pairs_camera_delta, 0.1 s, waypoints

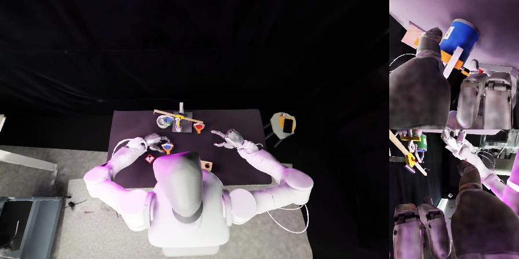R 129 52 1083, -83 -5 56, 23 88 42, 77, tips -52 -56 196, -50 -149 200, -24 -81 96, -2 -80 90, 17 -88 80. L -212 125 1270, 59 50 64, 36 -87 34, 68, tips -50 60 189, -52 146 194, -24 86 93, -4 87 86, 15 92 76. Camera 1267, 2 -36 -93

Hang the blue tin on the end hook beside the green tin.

R: position x=-1 y=+0 z=+0 rotation rx=+0.0 ry=-0.1 rz=-0.2 grip=+2 thumb thumb_x=+0 thumb_y=+0 thumb_z=+0 index index_x=+0 index_y=+0 index_z=+0 middle middle_x=+0 middle_y=+0 middle_z=+0 ring ring_x=+0 ring_y=+0 ring_z=+0 little little_x=+0 little_y=+0 little_z=+0 | L: position x=+15 y=+12 z=+14 rotation rx=+0.1 ry=+0.0 rz=+0.1 grip=-1 ring ring_x=+0 ring_y=+0 ring_z=+0
